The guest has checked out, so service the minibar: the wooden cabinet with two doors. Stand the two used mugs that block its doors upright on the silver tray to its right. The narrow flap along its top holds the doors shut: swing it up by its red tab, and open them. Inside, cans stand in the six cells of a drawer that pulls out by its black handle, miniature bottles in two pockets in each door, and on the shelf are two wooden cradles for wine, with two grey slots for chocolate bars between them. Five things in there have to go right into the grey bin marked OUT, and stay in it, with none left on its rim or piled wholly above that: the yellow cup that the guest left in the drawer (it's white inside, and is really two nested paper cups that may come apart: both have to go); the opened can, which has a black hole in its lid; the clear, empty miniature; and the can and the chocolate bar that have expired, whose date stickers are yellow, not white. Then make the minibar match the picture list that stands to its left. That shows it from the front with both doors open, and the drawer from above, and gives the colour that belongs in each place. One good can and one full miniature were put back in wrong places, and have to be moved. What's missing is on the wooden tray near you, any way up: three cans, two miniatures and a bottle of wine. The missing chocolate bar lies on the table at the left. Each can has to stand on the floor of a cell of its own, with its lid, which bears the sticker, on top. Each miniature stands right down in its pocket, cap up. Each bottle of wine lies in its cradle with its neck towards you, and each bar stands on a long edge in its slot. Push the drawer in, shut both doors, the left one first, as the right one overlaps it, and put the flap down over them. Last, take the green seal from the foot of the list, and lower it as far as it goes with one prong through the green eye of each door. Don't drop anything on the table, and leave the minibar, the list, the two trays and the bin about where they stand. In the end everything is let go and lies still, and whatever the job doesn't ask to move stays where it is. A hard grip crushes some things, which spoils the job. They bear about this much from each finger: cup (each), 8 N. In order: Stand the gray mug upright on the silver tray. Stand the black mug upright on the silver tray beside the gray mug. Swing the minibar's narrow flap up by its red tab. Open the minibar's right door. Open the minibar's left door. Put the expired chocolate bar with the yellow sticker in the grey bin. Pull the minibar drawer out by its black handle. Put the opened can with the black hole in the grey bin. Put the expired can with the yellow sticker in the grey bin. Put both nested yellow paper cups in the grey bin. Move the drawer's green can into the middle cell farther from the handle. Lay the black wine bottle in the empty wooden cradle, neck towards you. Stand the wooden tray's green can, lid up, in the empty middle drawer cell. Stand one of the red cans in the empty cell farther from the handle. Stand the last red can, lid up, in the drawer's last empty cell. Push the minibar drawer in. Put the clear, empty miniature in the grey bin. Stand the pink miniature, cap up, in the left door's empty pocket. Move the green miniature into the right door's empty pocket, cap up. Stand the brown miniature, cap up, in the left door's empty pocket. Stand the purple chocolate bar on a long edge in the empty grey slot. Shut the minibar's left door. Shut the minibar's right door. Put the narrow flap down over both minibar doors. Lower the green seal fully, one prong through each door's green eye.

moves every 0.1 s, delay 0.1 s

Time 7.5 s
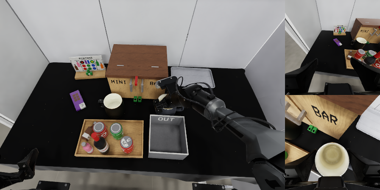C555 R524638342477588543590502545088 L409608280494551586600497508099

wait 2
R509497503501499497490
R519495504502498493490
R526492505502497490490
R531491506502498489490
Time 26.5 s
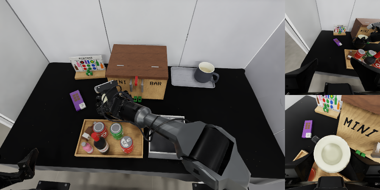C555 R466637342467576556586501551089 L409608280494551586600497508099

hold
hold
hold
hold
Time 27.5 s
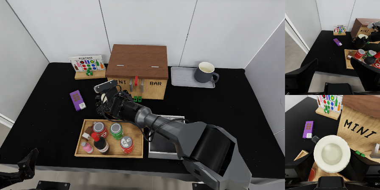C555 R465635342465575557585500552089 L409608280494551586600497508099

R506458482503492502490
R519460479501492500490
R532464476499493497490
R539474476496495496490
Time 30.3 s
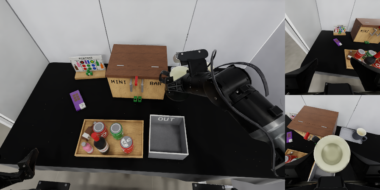C555 R533595336485574566597499523089 L409608280494551586600497508099

R529499523500512501490
R534502529500514501490
R526504524500511501490
R519511528499508501490
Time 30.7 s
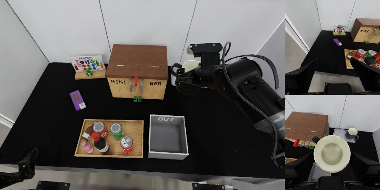C555 R543593342494573568599499510089 L409608280494551586600497508099

R516516534498506501490
R517520540498505501490
R512516530498503501490
R508517531
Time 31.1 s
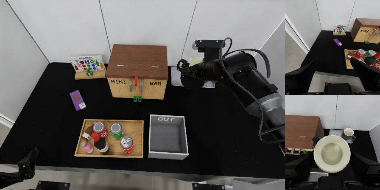C555 R550597350499574567600499503089 L409608280494551586600497508099

R506518535
R506521542
R504518532
R504518532499499501490
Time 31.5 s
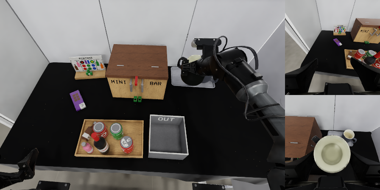C555 R552603360499575566600499503089 L409608280494551586600497508099

R503518535
R504520542501498501490
R503517532
R503518533501499502490
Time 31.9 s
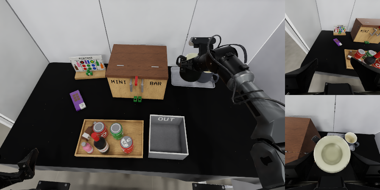C555 R553609370498575566600499505089 L409608280494551586600497508099

R503518536502500503490
R504519542503500504490
R503516532502500503490
R503518531502501504490
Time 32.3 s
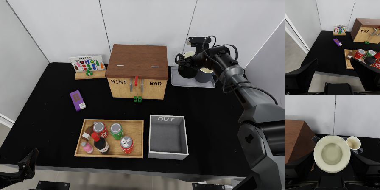C555 R554615381496574567600499506089 L409608280494551586600497508099

R502520533502502505490
R503520535503502505490
R504524531502502503490
R505525524
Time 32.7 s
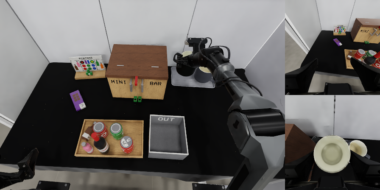C555 R555622390495573568600502505089 L409608280494551586600497508099

R504522519500502501490
R504518516
R504511512
R505508510501501501490
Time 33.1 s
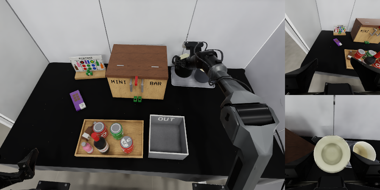C555 R555630394495574567600502505089 L409608280494551586600497508099

R505507510501501500490
R505508509
R505509509
R505509508500501500490
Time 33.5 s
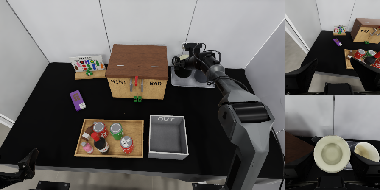C555 R555633396496574567600501505089 L409608280494551586600497508099

R505509508
R506508507
R505505506
R505502505
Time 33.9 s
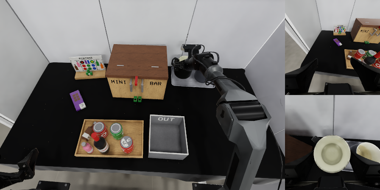C555 R555635397496575566600501505089 L409608280494551586600497508099

R505500505
R504499505
R504500504
R504500504
R504501503
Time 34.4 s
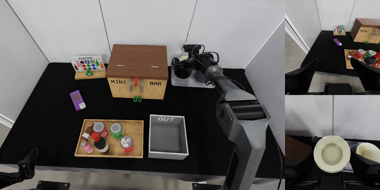C555 R556636397496575566600501505089 L409608280494551586600497508099

R502501502
hold
hold
hold
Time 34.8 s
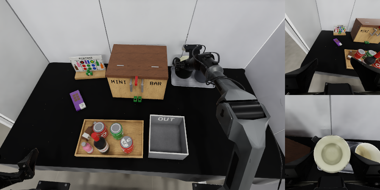C555 R557636398497575567600501504089 L409608280494551586600497508099

hold
R499506500500500499490
R499512500
R499516500
R499516498
R499516497
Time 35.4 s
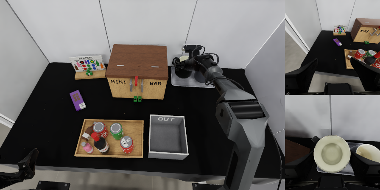C555 R557637399497573568600500504089 L409608280494551586600497508099

R499515497
R499514497
R499514497
R499515497
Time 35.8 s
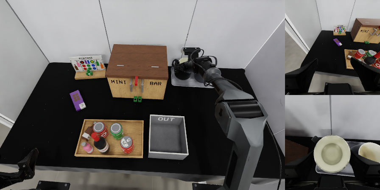C555 R557640399497574568600500504089 L409608280494551586600497508099

R500513497
R500511496
R499508496
R499506497
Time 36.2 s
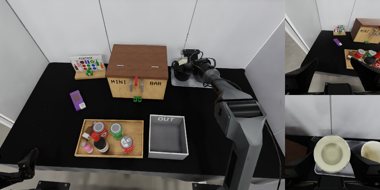C555 R557643399497574568600500504089 L409608280494551586600497508099

R499505497
R499505497
R499505497
R500504498
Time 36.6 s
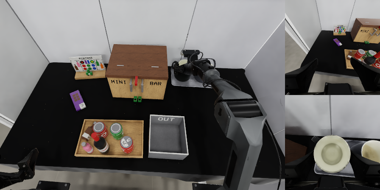C555 R557643398497574567600500504089 L409608280494551586600497508099

R500502499
hold
hold
R500500500499500500514
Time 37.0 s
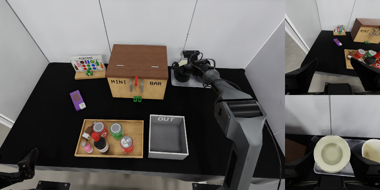C555 R557644398497574567600500504089 L409608280494551586600497508099

hold
R500500499499500500496
R500504497498500500492
R500507497
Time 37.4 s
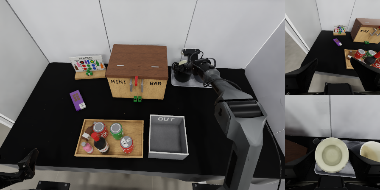C555 R557642399497573568600500504091 L409608280494551586600497508099

R500507497
R500507497
R500506497
R500506497498500500509
R500505498499500500509
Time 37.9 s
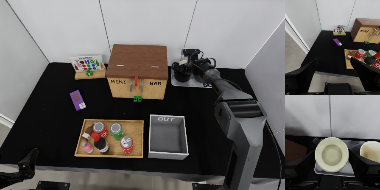C555 R557642399497573568600500504091 L409608280494551586600497508099

R500504499499500500505
R500504499
R500503499
R500503499
R500490495
R500477491
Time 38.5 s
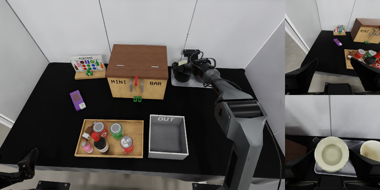C555 R557643398497574567600500504097 L409608280494551586600497508099

R499461485501500500500
R497447481
R491440479505502499492
R487438477506505498492
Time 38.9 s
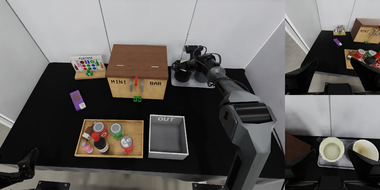C555 R557632394498574567600500503096 L409608280494551586600497508099

R483443476506507498486
R482447476506508498490
R481456476506507499487
R481463476506507499492
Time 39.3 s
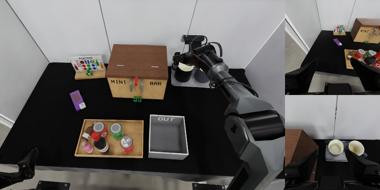C555 R550615387503570571600498497079 L409608280494551586600497508099

R479469475506507499488
R478472475505507499491
R475476474505506499486
R473479473505505500490
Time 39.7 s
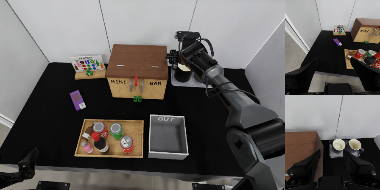C555 R542606379509566574600497491064 L409608280494551586600497508099

R471482473506504500485
R470484473507504500488
R475486477507503500493
R474486478508502500486
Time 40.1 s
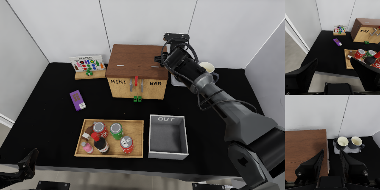C555 R530602371512563577599496488046 L409608280494551586600497508099

R472486478508501500487
R470485476509501500493
R468486475510500500493
R468487475511499501494
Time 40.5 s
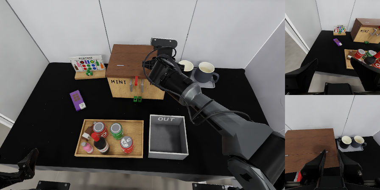C555 R519599364512557581599497488031 L409608280494551586600497508099

R468487476512498501500
R468491476510497502500
R468495476509497502500
R469499475508497502500
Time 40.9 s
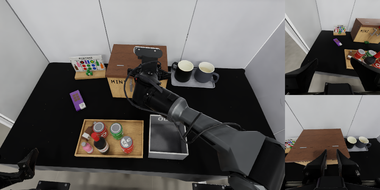C555 R506598356507548587600499493027 L409608280494551586600497508099

R474507477505498501500
R480512481502498500500
R486515485
R489515488500499499500
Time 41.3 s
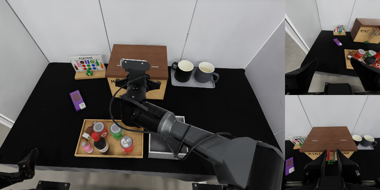C555 R497601348502545589600501497027 L409608280494551586600497508099

R493512491
R495510493500500499500
R497508495
R498507496
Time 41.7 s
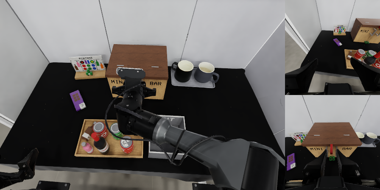C555 R494605345501547588600500498027 L409608280494551586600497508099

R499506497500501499500
R499506497
R499506497500501499500
R499506497
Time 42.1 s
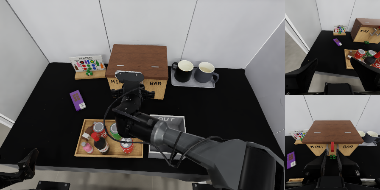C555 R493608343501548588600500499027 L409608280494551586600497508099

R500504498
R501502499
hold
R502499500
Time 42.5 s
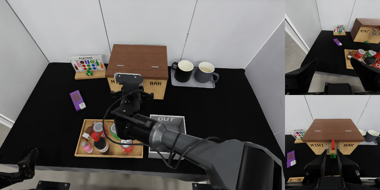C555 R492609342501548588600500499027 L409608280494551586600497508099

R502499501
hold
hold
hold
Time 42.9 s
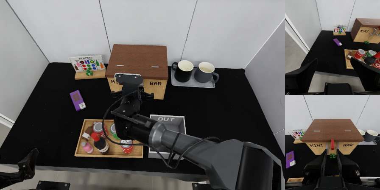C555 R493609343502548588600500498027 L409608280494551586600497508099

hold
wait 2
R500503507
R500506513
R500507516
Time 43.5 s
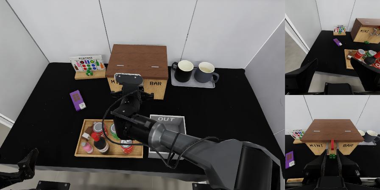C555 R493610343503548588600499498027 L409608280494551586600497508099

R500504515
R499501514
R498499513
R498498513
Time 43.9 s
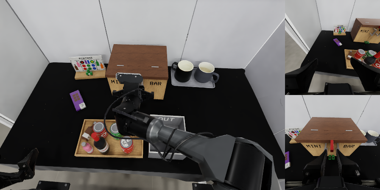C555 R493613347504548588600497497027 L409608280494551586600497508099

R499498513
R499499512
R499499512
R498498510
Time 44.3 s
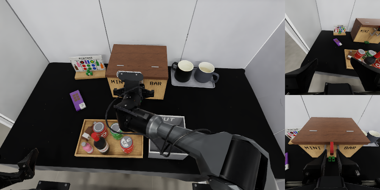C555 R494614349504548588600497497027 L409608280494551586600497508099

R498496507
R498495505
R498495504501499502495
R498495504501499501495
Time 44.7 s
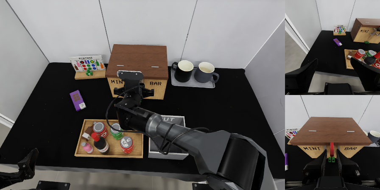C555 R494614350504548588600497497026 L409608280494551586600497508099

R499495504501499502490
R499496503500500501490
R499497502500500501490
R500498501500500500492
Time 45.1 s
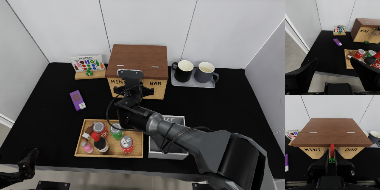C555 R493613352503547588600499498013 L409608280494551586600497508099

R500501500500500500494
R499501499500499500495
R499500500500499500495
R499500500500500500495
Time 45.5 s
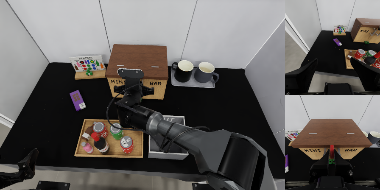C555 R494613352503547588600499497010 L409608280494551586600497508099

R500501500500500500505
hold
hold
hold
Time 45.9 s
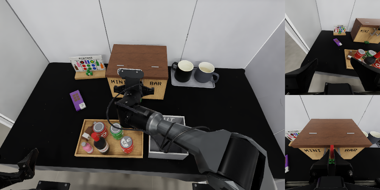C555 R494613352503547588600499497010 L409608280494551586600497508099

R501489500
R501477500
R501466505
R501456509
R501450516
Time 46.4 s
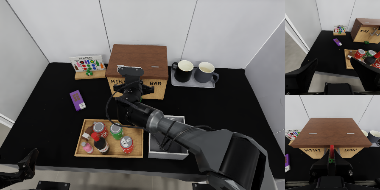C555 R494612352503551586600499497010 L409608280494551586600497508099

R501444523505499500500
R502441532507499501500
R503444539509499501500
R503457544508498501500
